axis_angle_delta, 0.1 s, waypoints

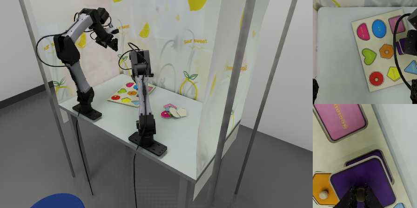R 357 107 68, 20 5 -98, -20 -98 -9, 10. L 274 267 325, 49 -1 -87, -3 -100 0, 94. Camera -633 -763 787, 67 51 -54, 60 -80 0

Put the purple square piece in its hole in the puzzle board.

right position: -0.8 0.8 -0.8; rotation: -0.67 0.64 0.39 1.7; gripper: 0.0
left position: 0.0 0.0 0.0
